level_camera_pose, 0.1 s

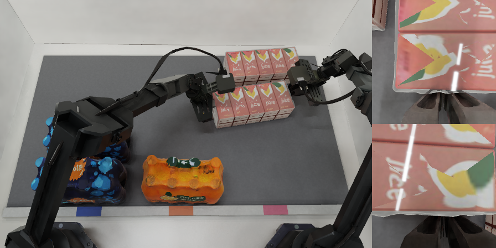R 350 814 488, -48 87 1, -20 -12 97, 0. L 93 802 436, 46 87 16, 16 10 -98, 0. Camera 852, 1 91 42, 100 -1 0
R588703372452587501480488597000 L523700359546587516516510402000

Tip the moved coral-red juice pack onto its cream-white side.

R588703376447584510482478596000 L522703362547586519518511402000
